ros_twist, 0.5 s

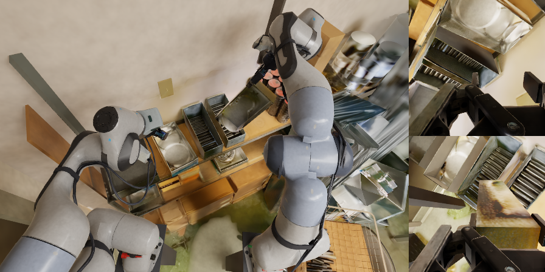R 639 -155 432, -10 48 -87, 89 -35 -29, 69. L 377 224 383, 48 -15 -87, 38 93 5, 60. Camera -84 13 1117, 53 2 -85, 8 -100 2

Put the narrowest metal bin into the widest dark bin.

right_twist: {linear: {x: -0.016, y: 0.083, z: -0.090}, angular: {x: 0.34, y: 0.71, z: -0.44}}
right_gripper: {position: 0.029}
left_twist: {linear: {x: 0.071, y: -0.227, z: -0.033}, angular: {x: 0.07, y: -0.05, z: -0.80}}
left_gripper: {position: 0.060}
